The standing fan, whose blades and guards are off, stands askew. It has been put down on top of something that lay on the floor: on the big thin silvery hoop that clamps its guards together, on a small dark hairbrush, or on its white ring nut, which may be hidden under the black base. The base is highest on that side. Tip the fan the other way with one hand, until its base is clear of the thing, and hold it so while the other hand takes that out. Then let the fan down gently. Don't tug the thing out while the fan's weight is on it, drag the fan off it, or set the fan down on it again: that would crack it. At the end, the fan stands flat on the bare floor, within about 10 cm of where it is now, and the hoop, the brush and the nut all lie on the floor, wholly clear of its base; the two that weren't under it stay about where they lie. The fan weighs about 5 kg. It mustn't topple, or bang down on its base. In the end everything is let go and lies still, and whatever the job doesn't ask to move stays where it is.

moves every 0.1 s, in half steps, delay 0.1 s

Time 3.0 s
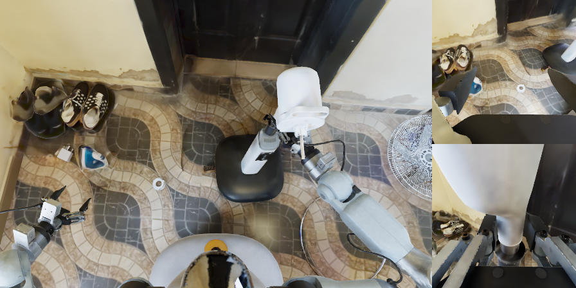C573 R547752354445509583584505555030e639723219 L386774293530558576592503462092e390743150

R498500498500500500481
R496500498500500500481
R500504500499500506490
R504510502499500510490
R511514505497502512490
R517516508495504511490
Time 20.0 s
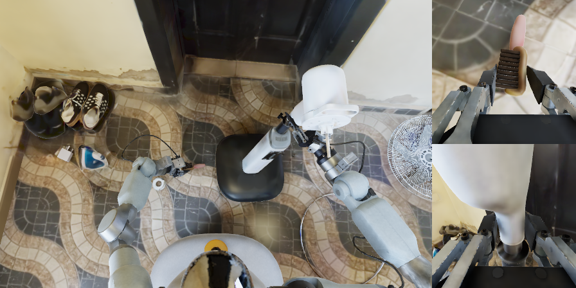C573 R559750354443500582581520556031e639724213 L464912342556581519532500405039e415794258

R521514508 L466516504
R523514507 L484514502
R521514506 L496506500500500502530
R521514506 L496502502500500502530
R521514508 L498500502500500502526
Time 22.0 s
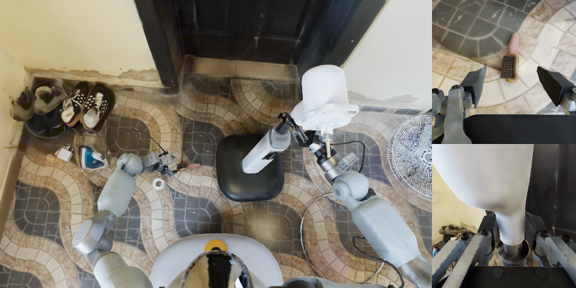C573 R559750354443500582581520556031e639724213 L453894341554582520533501405068e397788249

R523514507
R521514508
R521514506
R521514506
R521514508
R523514507
R517514506498504498490
R509514507498504496490
R499516506497504494490
R491518505497506494490
R489518505497506494490
R487518506497504494490
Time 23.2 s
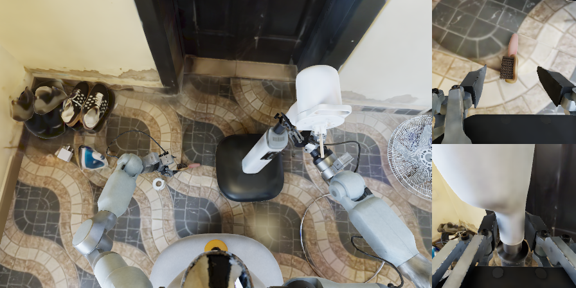C573 R556750354444501583582517555031e639724215 L454894341555582520533501405068e397788249

R489520505497504494490
R493518505495504495490
R495518507495504495490
R493520507497504494490
R489520505497506494490
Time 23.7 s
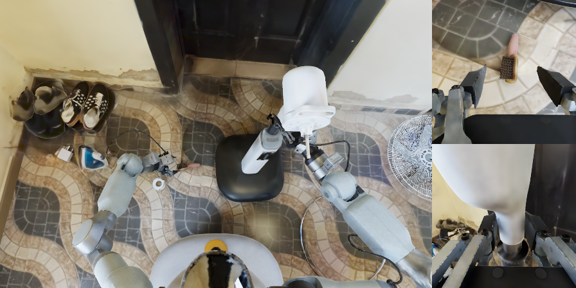C573 R549751354443504582582513556031e639723219 L454894341555582520533501405068e397788249

R489520505497506494490
R489520507497504494490
R495520507498504496490
R497520506497506494490
R495520509497506494490
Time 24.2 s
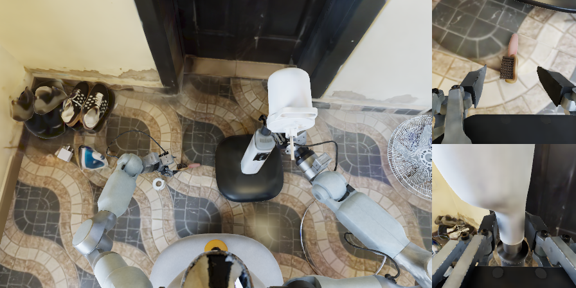C573 R542753353443506582582509556031e639722224 L454894341555582520533501405068e397788249

R501520508496506496490
R507518509496506496490
R509518509498506496490
R507514505497504494490
R504508502499502492490
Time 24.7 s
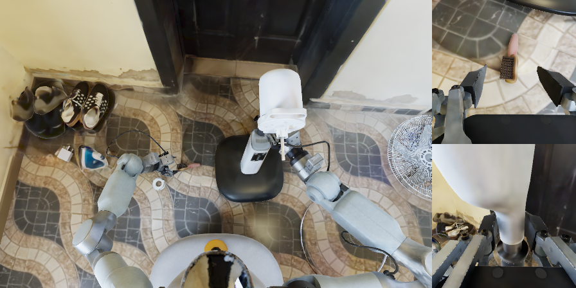C573 R537754353444508582583507556030e638721227 L454894341555582520533501405068e397788249

R502504500499500488490
R500498500500500486490
R500496500501500492534
R500496500500500498535
R502496502500500500530
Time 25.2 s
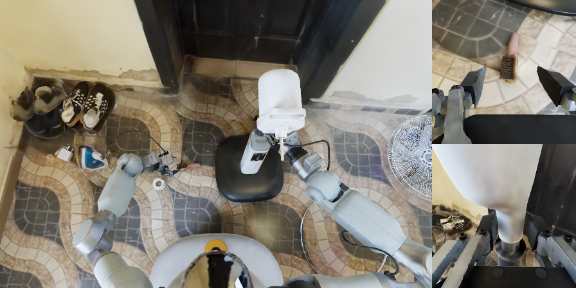C573 R537755353444512582583500556042e638721227 L454894341555582520533501405068e397788249

R502496502500502500513
R504496502
R502496502
hold
hold
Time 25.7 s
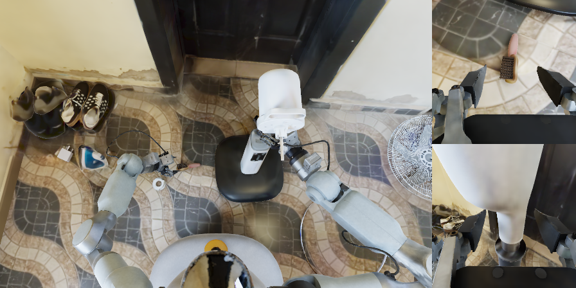C573 R537754353445513582583500556063e638721226 L454894341555582520533501405068e397788249

R507498491
R514498480
R515496474
R515496474
R515496474
R512498479
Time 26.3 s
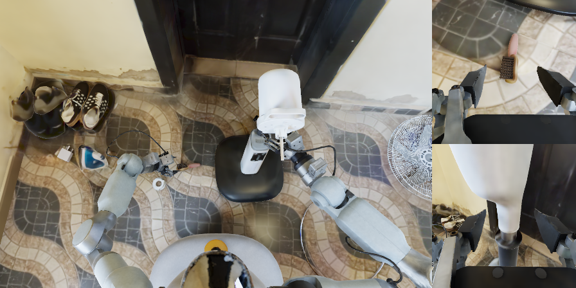C573 R541753349445513582583500556063e639723218 L454894341555582520533501405068e397788249

R515484472
R522472463
R534454450
R539446439
R541440435
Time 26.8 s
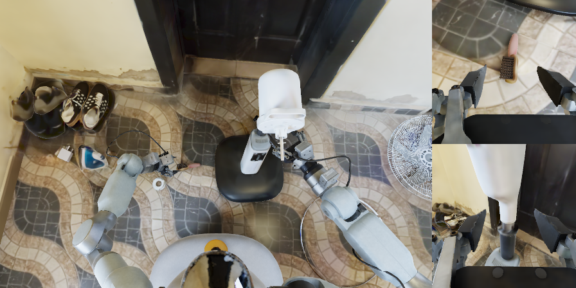C573 R547748339445514582583501556063e638728202 L454894341555582520533501405068e397788249

R539442437
R532454450
R524464463
R512480480
R503492494
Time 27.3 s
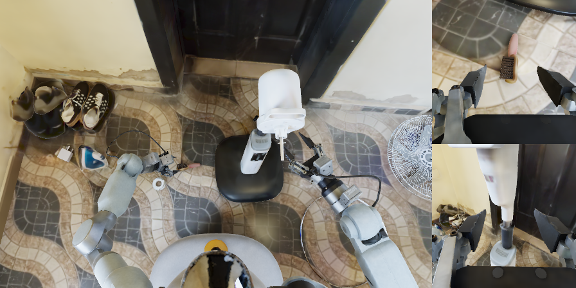C573 R555737326445513582583500556063e632735181 L454894341555582520533501405068e397788249

hold
hold
hold
hold
hold
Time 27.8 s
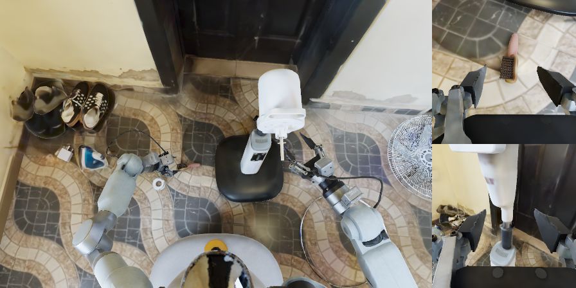C573 R556736326445513582583500556063e631736180 L454894341555582520533501405068e397788249

hold
hold
hold
hold
hold
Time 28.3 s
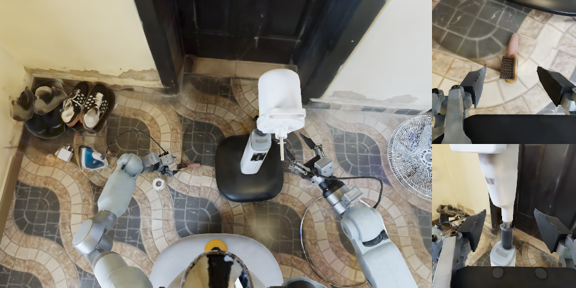C573 R555736326445513582583500556063e631736180 L454894341555582520533501405068e397788249

hold
hold
hold
hold
hold
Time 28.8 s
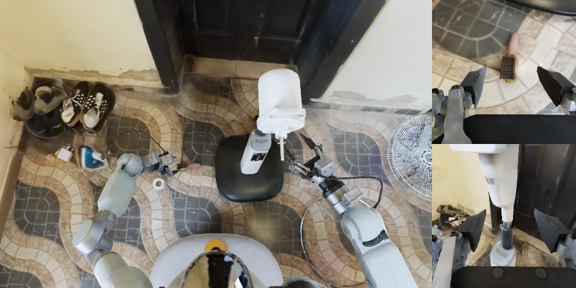C573 R555736326445513582583500556063e631736180 L454894341555582520533501405068e397788249

done
